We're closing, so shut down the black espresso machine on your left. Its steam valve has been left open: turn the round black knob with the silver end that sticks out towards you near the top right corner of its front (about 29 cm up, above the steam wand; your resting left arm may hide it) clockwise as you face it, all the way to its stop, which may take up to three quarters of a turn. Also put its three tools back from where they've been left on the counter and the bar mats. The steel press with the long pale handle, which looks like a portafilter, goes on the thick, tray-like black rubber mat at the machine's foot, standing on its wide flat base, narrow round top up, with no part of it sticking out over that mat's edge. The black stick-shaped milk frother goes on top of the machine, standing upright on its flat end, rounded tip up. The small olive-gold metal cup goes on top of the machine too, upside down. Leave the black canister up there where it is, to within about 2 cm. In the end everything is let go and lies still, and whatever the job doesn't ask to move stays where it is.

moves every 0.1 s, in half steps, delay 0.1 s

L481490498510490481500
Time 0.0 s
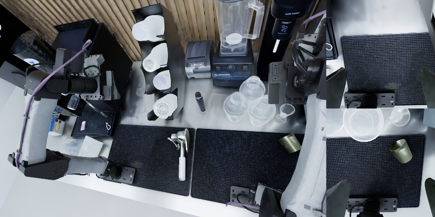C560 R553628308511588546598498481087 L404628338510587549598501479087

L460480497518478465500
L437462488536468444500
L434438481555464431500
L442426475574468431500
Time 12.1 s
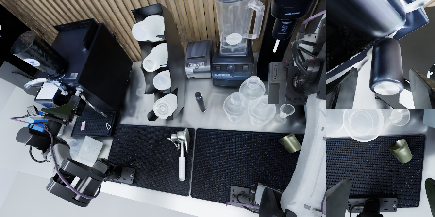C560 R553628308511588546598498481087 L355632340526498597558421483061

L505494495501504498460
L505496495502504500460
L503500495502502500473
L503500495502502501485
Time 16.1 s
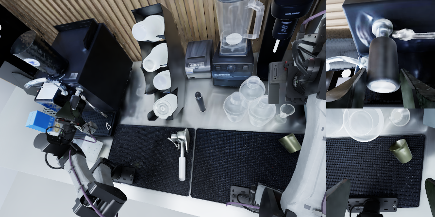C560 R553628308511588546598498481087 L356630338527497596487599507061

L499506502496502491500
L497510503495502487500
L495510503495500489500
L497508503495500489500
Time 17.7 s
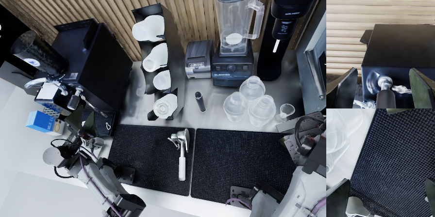C560 R552656282521592534511533406087 L387631325566496575509600497065

R531570499498604550500 L618514467428558433511
R532572506498604552500 L608500463424552442506
R541572523499604554500 L599494459418548450510
R546570536503604555500 L593494461411546458507
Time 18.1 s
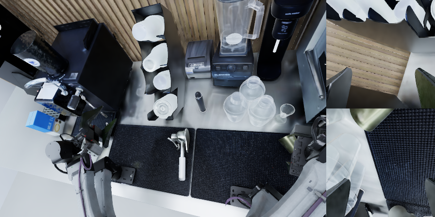C560 R558668281511597520455523414087 L409631316590495543525587458078

R547568542502598551500 L587494460404542470509
R545564542504592549500 L585490459400540479505
R533552535503576538500 L584484457399534492500
R523542527504562532500 L584488457397532500500
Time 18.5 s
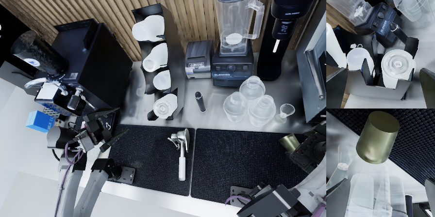C560 R567680287495598518417506445087 L427628306599498510510549413086

R508522517503540522500 L588492456396526513500
R500510508502524516500 L590496457395524526500
R492504502501514512500 L588502456405518533500
R489502498500510510500 L583506453415514539500
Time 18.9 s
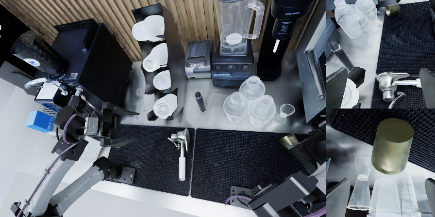C560 R569682289494598519411503454087 L442627299599508489488507401086

R487502499500508510500 L562512458435508536500
R487502497500506510500 L547508464452504532500
R487504497500504508500 L520500481472498521500
R488504495498502509500 L506494490486496512500
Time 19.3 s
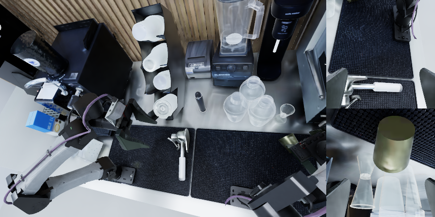C560 R569682289493598521410503457087 L452630293595521478483474405086

R488504495498500507500 L498492499493494506500
R490502494 L498490499
R490500494 L500488498
R492500494 L500488498
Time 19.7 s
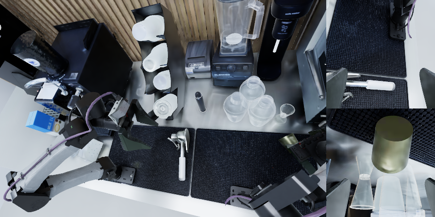C560 R568682289491597521410501457087 L451630293595522479486471405086

R495500495 L500488498
R495500497 L500492498
L500494498
L500496498
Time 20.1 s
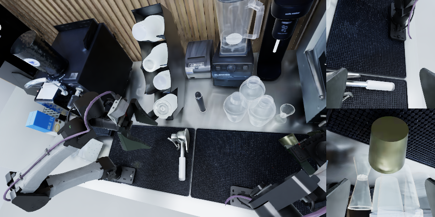C560 R568682288490597520410499457087 L452629293595522479486471405086

L500496498
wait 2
R499524502500502498500
R495544505500506498500
R500546508501506498500
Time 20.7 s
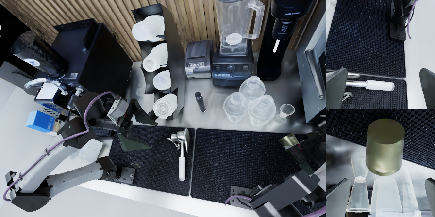C560 R564687287486597518409495459087 L451629293595522479486471405086

R514540517504506493500
R523534525505504488500
R519534526506502490500
R518526522504502491500
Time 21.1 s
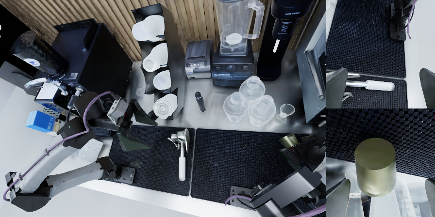C560 R564692287487597518409495460087 L451629293595522479486471405086

R520522522504502491500
R520520522504502491500
R517522519504500491500
R514522517504500491500
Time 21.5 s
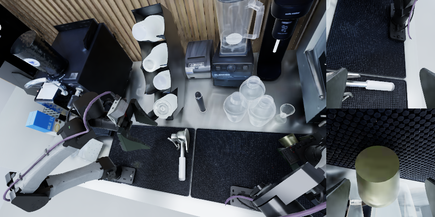C560 R564695288488597518408496460087 L451629293595522479486471405086

R514522517504500493500
R515518519504500493500
R517512519504500493500
R516506517504500493500
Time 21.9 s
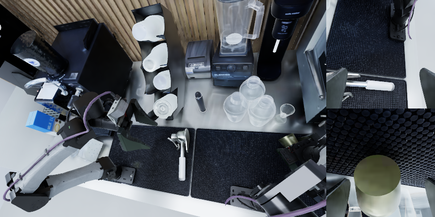C560 R564697289488597519408496460087 L451629293595522479486471405086

R514504515502500493500
R514502515502500493500
R514502513502500493460
R513502511502502493460
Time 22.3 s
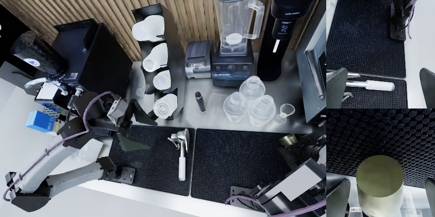C560 R565698290489597519408497460072 L451629293595522479486471405086

R510502508501502496467
R505502503500500498486
R504500499500500498486
R504500499500500498486
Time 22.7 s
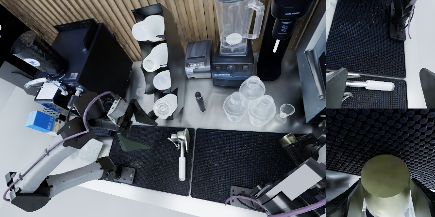C560 R566698290490597520408499461053 L451629293595522479486471405086

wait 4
R498462499501494496490
R493426498500490492490
R470406489502464475490
R447402476504438458490
R422424457498420451490
R414450443492412450490
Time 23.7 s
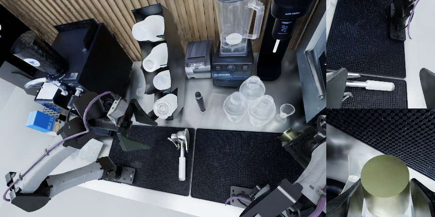C560 R562682292506596527421522442053 L451629293595522479486471405086

R412476441487406456490
R417486448486402458490
R422490459487400462490
R425492469489398464490
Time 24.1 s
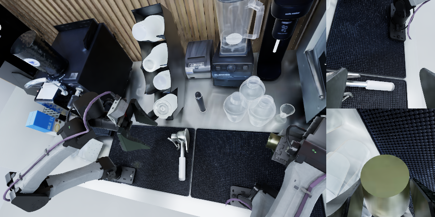C560 R548677287515594531465535413053 L451629293595522479486471405086

R425494473492396467490
R428496474493394471490
R430494476493396473490
R431492478496394474490
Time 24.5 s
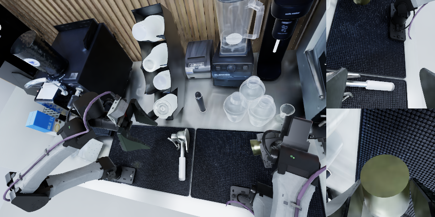C560 R533677285507593536527533410053 L451629293595522479486471405086

R431488478498394476490
R435482479503394477490
R438480480503394479490
R438476482504394481490
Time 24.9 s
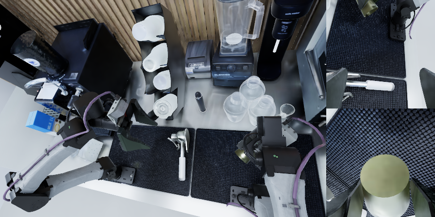C560 R522677283497593536569528433053 L451629293595522479486471405086

R438478484498394482490
R438482482494394483490
R440498484481398482490
R443506485472400480490
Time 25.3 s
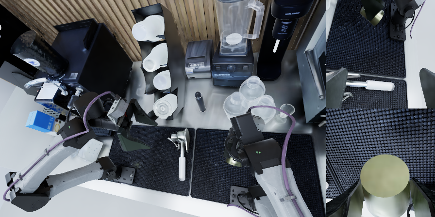C560 R511676280488595528596518479053 L451629293595522479486471405086

R446526490457412477490
R452540495446422474490
R463550493446436472490
R470546489451446475490
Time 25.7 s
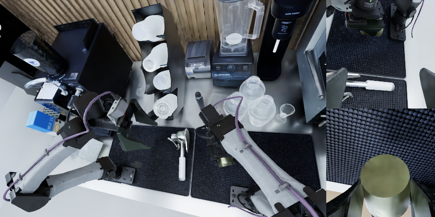C560 R501687280500600491598502522053 L451629293595522479486471405086

R485540487467462483490
R495536487477474489490
R503534489486486495490
R503536495494492499490
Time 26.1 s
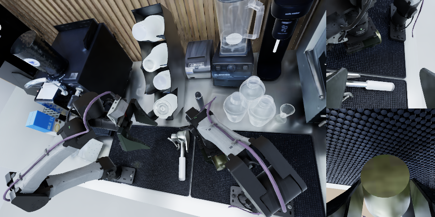C560 R499694279507598480595499533053 L451629293595522479486471405086

R504526493496494501490
R506514490496494499490
R504502491496494499490
R506500490494496499490
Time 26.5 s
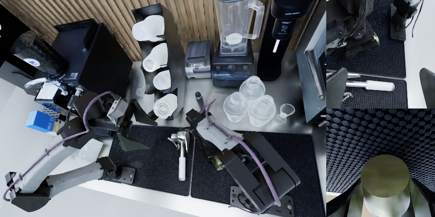C560 R498697280507598482594500533053 L451629293595522479486471405086

R507498488493496498490
R507498488493496498490
R507498488493496498490
R507498488493498498490
